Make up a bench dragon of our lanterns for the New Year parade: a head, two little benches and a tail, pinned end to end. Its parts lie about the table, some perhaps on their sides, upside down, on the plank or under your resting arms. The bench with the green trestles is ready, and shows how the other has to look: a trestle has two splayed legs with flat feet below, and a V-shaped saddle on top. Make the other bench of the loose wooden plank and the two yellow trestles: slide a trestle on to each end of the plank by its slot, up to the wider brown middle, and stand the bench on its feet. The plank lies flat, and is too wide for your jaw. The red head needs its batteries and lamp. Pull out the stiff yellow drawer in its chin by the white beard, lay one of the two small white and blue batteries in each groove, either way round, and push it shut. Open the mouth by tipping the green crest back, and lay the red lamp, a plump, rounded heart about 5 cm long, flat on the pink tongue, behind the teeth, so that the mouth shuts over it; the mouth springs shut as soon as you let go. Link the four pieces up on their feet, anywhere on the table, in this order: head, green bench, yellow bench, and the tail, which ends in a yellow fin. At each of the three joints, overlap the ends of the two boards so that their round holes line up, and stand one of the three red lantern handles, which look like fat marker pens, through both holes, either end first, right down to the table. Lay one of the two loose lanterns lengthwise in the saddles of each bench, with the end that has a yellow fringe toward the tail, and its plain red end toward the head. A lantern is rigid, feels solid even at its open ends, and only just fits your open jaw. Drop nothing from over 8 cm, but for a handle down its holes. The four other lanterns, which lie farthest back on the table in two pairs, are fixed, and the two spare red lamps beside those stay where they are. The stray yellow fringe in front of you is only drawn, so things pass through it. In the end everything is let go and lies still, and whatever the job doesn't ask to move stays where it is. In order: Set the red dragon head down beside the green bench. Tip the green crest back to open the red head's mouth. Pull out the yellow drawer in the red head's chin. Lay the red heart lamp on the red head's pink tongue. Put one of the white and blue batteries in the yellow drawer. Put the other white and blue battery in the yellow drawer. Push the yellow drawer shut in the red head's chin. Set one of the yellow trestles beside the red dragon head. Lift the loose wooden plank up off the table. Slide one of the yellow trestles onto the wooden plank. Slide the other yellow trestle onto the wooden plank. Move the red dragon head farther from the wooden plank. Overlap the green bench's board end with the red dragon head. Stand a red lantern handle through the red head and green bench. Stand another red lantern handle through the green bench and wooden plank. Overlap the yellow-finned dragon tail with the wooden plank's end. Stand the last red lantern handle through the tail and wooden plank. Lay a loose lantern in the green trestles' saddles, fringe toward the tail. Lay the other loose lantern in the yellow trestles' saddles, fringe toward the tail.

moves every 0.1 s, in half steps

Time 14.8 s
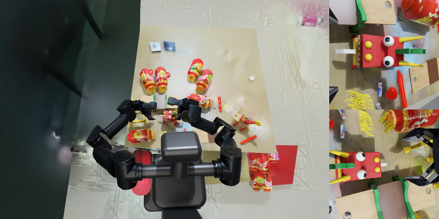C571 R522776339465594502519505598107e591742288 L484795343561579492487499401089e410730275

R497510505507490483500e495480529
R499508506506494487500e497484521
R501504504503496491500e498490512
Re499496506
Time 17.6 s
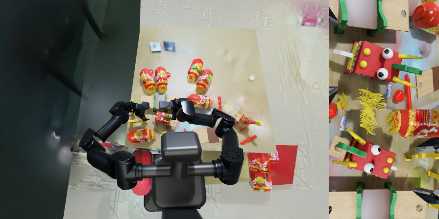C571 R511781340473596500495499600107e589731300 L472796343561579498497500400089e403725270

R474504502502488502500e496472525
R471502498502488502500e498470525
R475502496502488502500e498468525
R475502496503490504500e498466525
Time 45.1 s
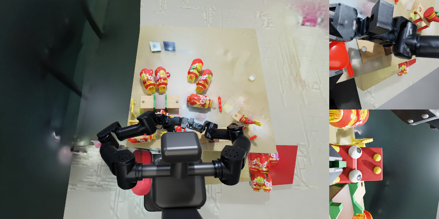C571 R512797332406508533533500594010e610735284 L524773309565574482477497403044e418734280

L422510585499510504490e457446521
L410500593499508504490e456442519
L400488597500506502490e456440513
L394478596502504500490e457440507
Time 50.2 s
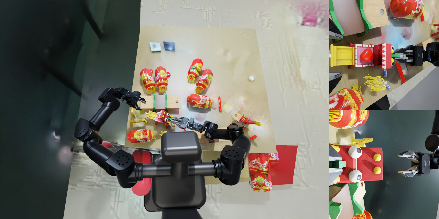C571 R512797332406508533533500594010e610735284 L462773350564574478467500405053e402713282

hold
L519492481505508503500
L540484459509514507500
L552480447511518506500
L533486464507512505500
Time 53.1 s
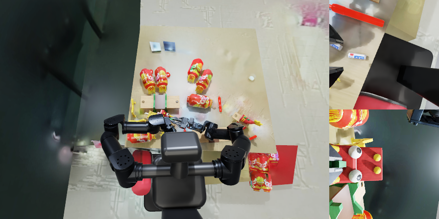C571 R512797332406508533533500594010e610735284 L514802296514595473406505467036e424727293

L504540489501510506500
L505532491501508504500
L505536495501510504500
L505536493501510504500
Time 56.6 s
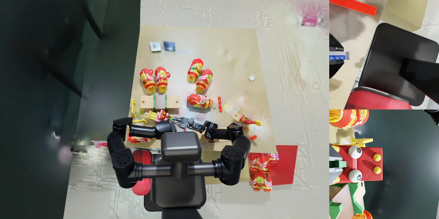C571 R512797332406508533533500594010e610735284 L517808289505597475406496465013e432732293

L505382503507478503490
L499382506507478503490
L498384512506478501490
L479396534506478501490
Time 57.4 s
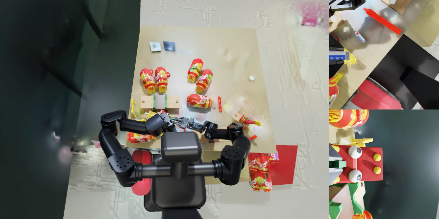C571 R512797332406508533533500594010e610735284 L507775301506598483422494438013e422718297

L472486539502490502490
L470494541504490501490e476464504
L459496547504488501490e470460501
L445494563505484503490
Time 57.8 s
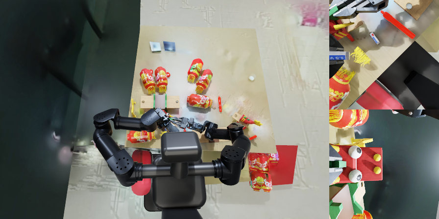C571 R512797332406508533533500594010e610735284 L499774310507599485427495432013e416713296

L468496540502488502490
L468498542502488502490
L459498549502486502490
L449498561505482503490
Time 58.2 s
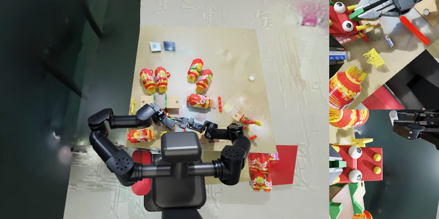C571 R512797332406508533533500594010e610735284 L491774319507599487434494425013e411710294

L468498540504490501490e486476498
L470500539504490501490e486478498
L457502549502488502490
L449506559502484502490
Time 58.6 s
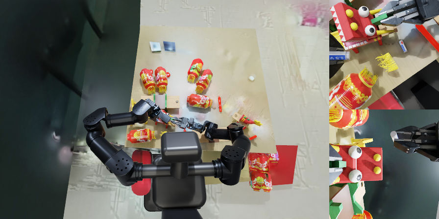C571 R512797332406508533533500594010e610735284 L484775328507599489440495420013e408707293

L466502540504488501490
L471514535502488502490
L466530542502486502490
L459540547502482502490
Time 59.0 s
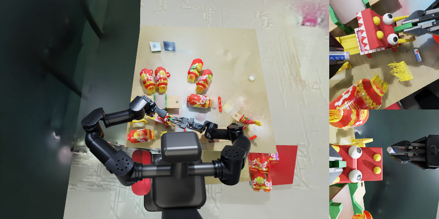C571 R512797332406508533533500594010e610735284 L477779337507599492448497414013e407707291

L474524526502490500490
L484536515502490500490
L486556514502486500490
L485568510500484502490
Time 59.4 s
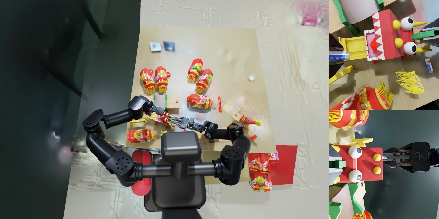C571 R512797332406508533533500594010e610735284 L473788341507600495456499410013e408710290

L491546506500490502490
L498538500500492500490
L500536502502492500490
L500536498500492500490
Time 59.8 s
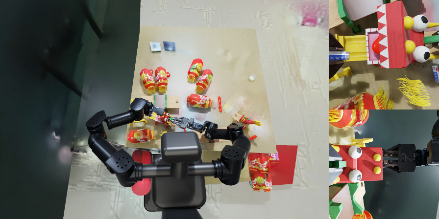C571 R512797332406508533533500594010e610735284 L472796342507600497462499407013e409714290

L500528500
L500524500500496502490
L502518500
L502516498500496500490
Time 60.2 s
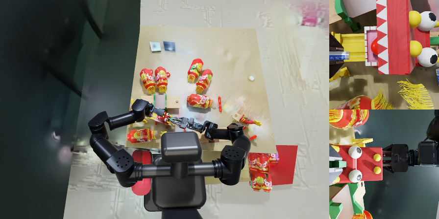C571 R512797332406508533533500594010e610735284 L472800342506600497465499406013e411716290

L500514500
L502514500
L502512500500496500490
L502510500
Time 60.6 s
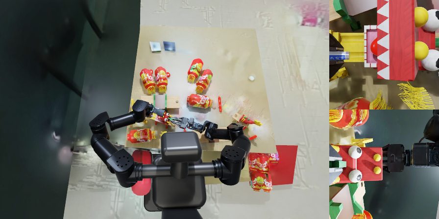C571 R512797332406508533533500594010e610735284 L472803342506600497467500406013e412717290

L502506500
hold
hold
hold
L506518499
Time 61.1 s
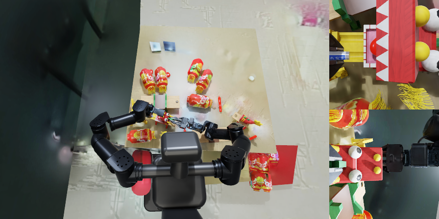C571 R512797332406508533533500594010e610735284 L472804342506600498468500405013e412718290

L512536496
L515540492
L515536492
L513522494500500498490
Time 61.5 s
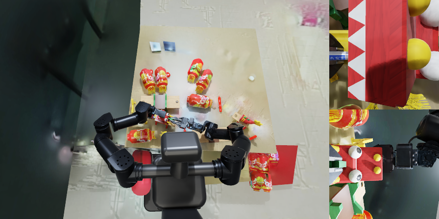C571 R512797332406508533533500594010e610735284 L475811341507600497468500405013e415721290

L511512492499500496490
L505506495497500492490
L504504497494502489490
L498504498494500487490
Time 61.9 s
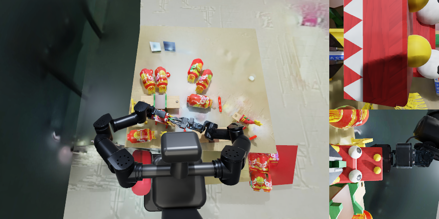C571 R512797332406508533533500594010e610735284 L476812340513599495467500406013e415722289

L498502498496500488490
L498502498496500488490
L498502500496500486490
L498502500496500486490
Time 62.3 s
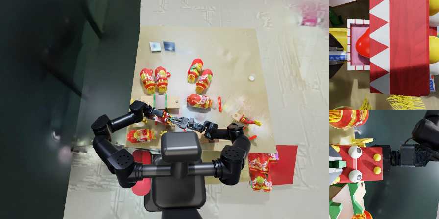C571 R512797332406508533533500594010e610735284 L476812340521597492467500406013e413722288

L496502501496500488490
L496502501497498494490
hold
L498500500500500500514
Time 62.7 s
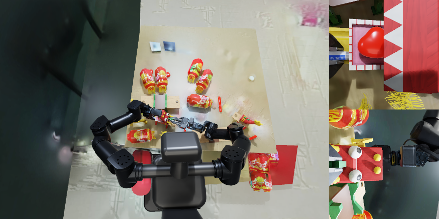C571 R512797332406508533533500594010e610735284 L476813340526596491467500405014e412722287

L498500500500500500508
L498500500500500500506
hold
hold
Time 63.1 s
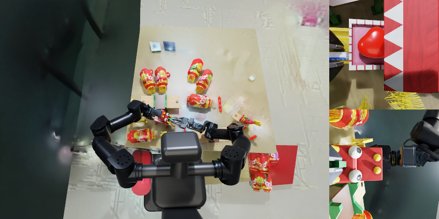C571 R512797332406508533533500594010e610735284 L476813340526596491467500406021e412722287

hold
L494480501
L488460504
L489442508
L491436509
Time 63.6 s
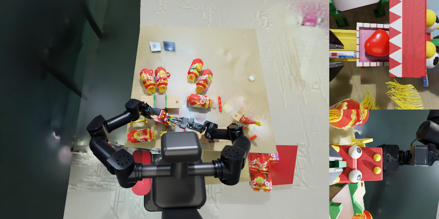C571 R512797332406508533533500594010e610735284 L474807340526596490468499405021e409719286

L497426507
L501418504
L503448506
L503482506
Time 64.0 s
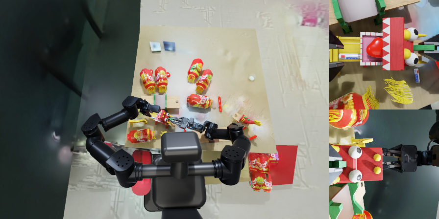C571 R512797332406508533533500594010e610735284 L473793342526596491468500405021e405714286

hold
hold
L504462497506514501500
L505426495514528502500
L519416491518532501500
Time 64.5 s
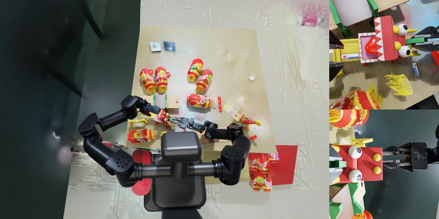C571 R512797332406508533533500594010e610735284 L474784340524597493456505410021e403710285

L529426479519530503500
L543448467517530503500
L550464460514530502500
L538480470508520501500
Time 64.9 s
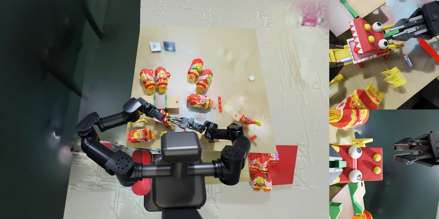C571 R512797332406508533533500594010e610735284 L482775334522598499439513422021e402707285

L541488467509520503500
L551492462511524504500
L548496460509522503500
L545498462509520503505
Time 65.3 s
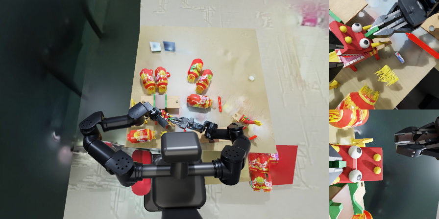C571 R512797332406508533533500594010e610735284 L490773328520598503429516431021e404708287

L552498457511524504505
L547498462509522503500
L546500460507522503500
L552502457509524505500
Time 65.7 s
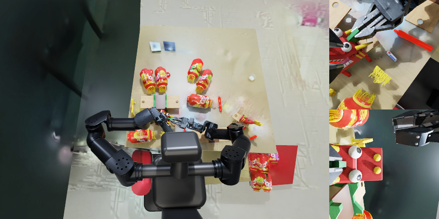C571 R512797332406508533533500594010e610735284 L500773320517598507418518446025e409710292

L548502460509522503500
L546508460509522505500
L550514458509524507500
L544514461507522505500
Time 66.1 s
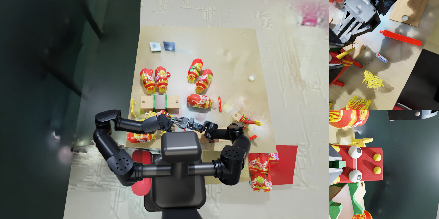C571 R512797332406508533533500594010e610735284 L510775312515598512410518461025e417713297

L537526468507522505500
L539540467509526507500
L530534473507520507500
L519544479507520507500
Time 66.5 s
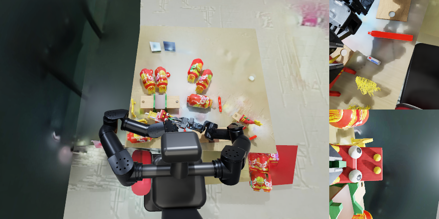C571 R512797332406508533533500594010e610735284 L516781307513598515405517475025e424716301

L518560485509524509500
L512552486505518507500
L507554491505518507505
L503566495508524509505
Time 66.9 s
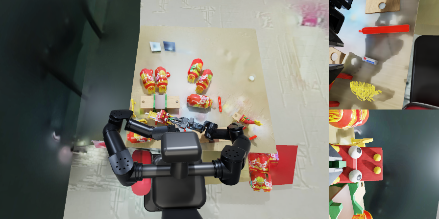C571 R512797332406508533533500594010e610735284 L519793305511598519401513492028e430718302

L501558494506520509500
L500556498508520509500
L502558500507522507500
L498558498506518509500
